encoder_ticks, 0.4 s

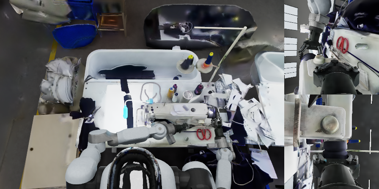R joints -94 60 44 75 -70 24 43, 423 -482 162, 99 11 12, -12 1 99, 76. L joints 35 -84 54 -78 50 5 17, 333 -356 92, 22 -86 -47, -20 43 -88, 0. Camera 7 -23 1416, 39 1 -92, 0 -100 -1
981,2730,2546,2904,1256,2319,2537,76,2444,1091,2667,1157,2621,2107,2241,0

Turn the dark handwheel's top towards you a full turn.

1079,2752,2496,2743,1186,2319,2752,72,2444,1091,2667,1157,2621,2107,2241,0
